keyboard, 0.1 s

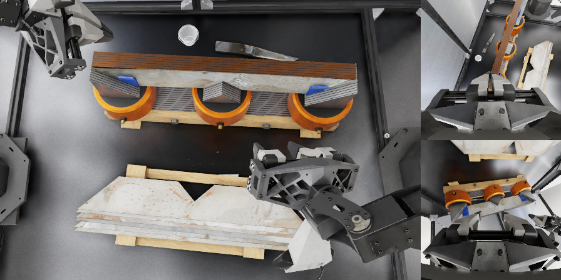R 94 574 139, -31 71 63, -94 -31 -11, 55. L -176 541 325, 61 75 24, 28 8 -96, 0. Camera 805, -1 97 26, 100 1 0

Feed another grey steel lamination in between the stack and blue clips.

R> a8 f6 s4 q3 l3
